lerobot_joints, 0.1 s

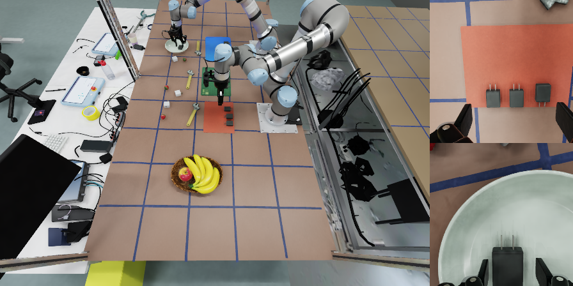R joints 81 -49 79 -120 -91 -87, 732 -353 30, 0 0 -100, 98 -20 0, 54. L joints -68 -77 -122 -72 90 22, 394 393 201, 0 0 -100, 1 -100 0, 89. Camera 438 1133 1019, -2 -48 -88, -100 -1 3
{"right_j1.pos": 81.0, "right_j2.pos": -49.2, "right_j3.pos": 79.1, "right_j4.pos": -120.0, "right_j5.pos": -90.5, "right_j6.pos": -86.9, "right_grip.pos": 61, "left_j1.pos": -67.6, "left_j2.pos": -77.0, "left_j3.pos": -121.7, "left_j4.pos": -72.0, "left_j5.pos": 90.5, "left_j6.pos": 22.0, "left_grip.pos": 100}

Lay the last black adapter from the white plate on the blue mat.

{"right_j1.pos": 81.0, "right_j2.pos": -48.5, "right_j3.pos": 79.6, "right_j4.pos": -121.2, "right_j5.pos": -90.5, "right_j6.pos": -86.8, "right_grip.pos": 57, "left_j1.pos": -67.6, "left_j2.pos": -77.0, "left_j3.pos": -121.7, "left_j4.pos": -72.0, "left_j5.pos": 90.5, "left_j6.pos": 22.0, "left_grip.pos": 100}
